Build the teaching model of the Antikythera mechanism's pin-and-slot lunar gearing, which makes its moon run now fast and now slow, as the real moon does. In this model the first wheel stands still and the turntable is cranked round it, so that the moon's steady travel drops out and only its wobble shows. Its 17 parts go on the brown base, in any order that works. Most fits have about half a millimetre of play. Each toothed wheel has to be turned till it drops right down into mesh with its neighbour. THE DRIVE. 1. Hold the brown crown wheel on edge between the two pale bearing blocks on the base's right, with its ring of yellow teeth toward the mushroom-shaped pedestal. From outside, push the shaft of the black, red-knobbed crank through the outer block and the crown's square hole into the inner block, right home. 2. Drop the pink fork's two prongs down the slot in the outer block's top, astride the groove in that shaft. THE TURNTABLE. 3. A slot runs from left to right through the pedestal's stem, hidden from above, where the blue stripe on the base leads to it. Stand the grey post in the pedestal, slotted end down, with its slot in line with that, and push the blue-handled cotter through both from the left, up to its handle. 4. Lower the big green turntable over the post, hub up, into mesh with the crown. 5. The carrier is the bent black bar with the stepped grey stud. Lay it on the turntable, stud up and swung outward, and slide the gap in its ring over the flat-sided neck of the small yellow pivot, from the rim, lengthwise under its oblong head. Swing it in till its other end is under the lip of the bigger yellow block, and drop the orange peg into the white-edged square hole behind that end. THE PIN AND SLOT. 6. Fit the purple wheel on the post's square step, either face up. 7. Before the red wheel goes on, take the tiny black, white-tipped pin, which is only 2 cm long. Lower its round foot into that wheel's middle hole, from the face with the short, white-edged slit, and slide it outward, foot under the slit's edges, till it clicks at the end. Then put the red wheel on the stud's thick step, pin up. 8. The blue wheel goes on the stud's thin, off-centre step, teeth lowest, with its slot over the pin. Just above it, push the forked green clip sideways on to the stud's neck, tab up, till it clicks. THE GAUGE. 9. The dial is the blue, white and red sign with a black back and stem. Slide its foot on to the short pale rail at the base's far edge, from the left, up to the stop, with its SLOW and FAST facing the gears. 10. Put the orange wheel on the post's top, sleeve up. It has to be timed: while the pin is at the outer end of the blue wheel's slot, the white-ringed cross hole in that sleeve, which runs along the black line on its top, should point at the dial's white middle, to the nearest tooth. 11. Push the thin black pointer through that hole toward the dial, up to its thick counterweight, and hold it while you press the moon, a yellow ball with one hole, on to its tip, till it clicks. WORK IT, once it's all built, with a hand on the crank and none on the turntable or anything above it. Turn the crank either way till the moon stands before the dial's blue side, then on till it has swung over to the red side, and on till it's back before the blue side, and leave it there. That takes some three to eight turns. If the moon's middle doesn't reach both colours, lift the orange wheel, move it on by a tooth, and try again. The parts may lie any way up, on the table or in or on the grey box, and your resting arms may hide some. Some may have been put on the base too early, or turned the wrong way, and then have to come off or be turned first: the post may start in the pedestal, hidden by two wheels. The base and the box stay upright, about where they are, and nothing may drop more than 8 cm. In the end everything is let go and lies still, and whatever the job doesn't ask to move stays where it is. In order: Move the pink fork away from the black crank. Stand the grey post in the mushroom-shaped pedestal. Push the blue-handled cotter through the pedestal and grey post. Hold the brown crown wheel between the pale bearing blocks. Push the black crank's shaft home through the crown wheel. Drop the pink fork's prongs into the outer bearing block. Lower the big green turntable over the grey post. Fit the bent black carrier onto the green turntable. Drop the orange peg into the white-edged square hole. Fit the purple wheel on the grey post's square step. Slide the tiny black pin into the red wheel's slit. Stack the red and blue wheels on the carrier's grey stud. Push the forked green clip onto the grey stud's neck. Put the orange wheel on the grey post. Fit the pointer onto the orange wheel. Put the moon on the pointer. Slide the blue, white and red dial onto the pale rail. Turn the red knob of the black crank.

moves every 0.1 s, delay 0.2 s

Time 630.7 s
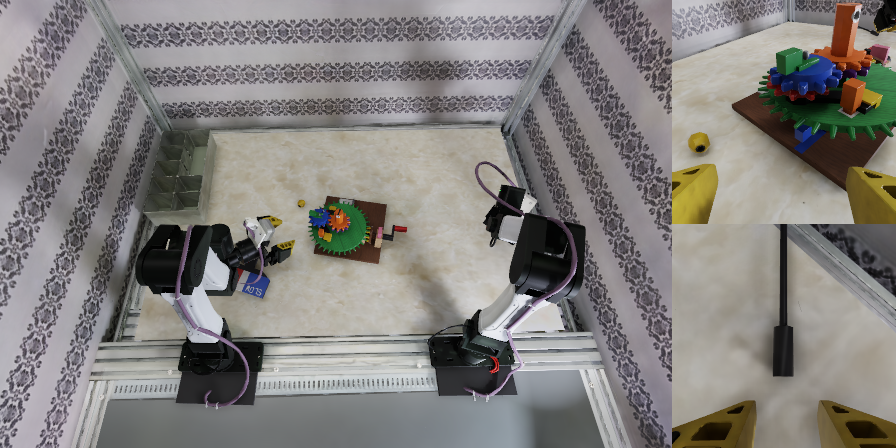C560 R622737383545575548575498433030 L465719366582518555555503417065

R510494517504500497500
R509494516504500498500
R509495515503500498500
R509496513503500498500
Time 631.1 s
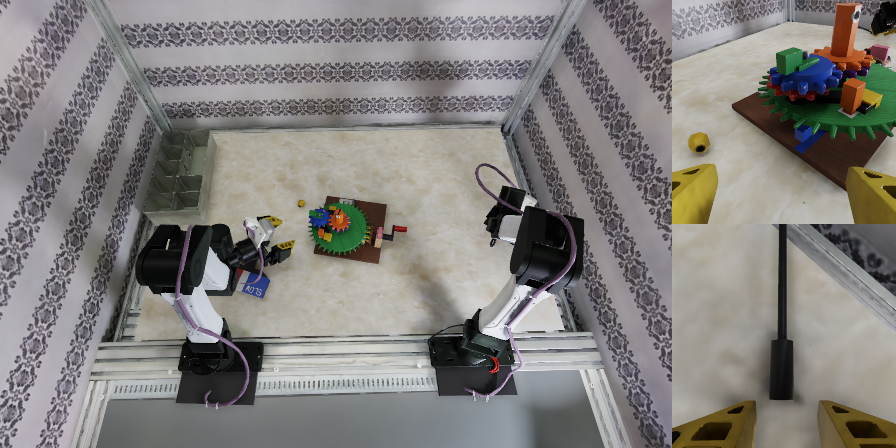C560 R623739386545574549575498433030 L465719366582518555555503417065

R508498512
R506498509
R504498507
R503498505
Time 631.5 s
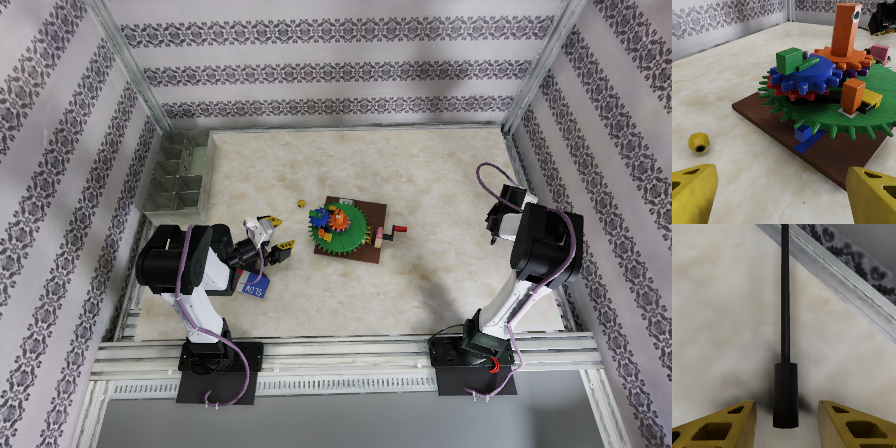C560 R625739388546573551574499433030 L465719366582518555555503417065

R503498504
R503498504
R502498503
R501498502
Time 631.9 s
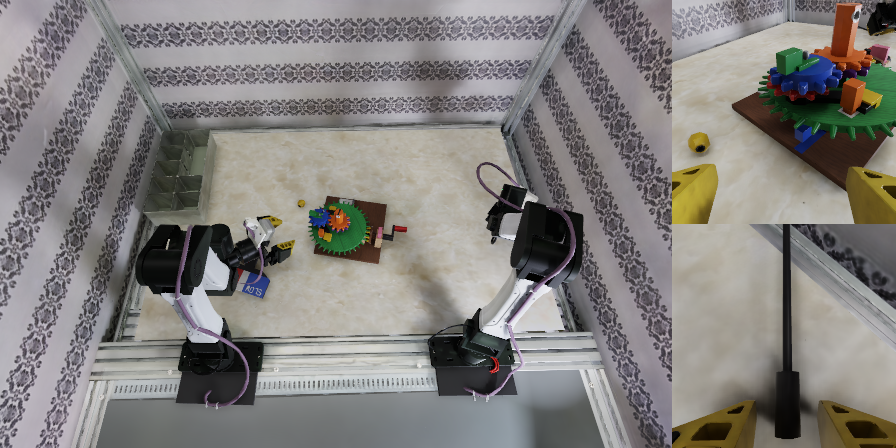C560 R626739388547572551574499433030 L465719366582518555555503417065

R500498501
hold
hold
hold
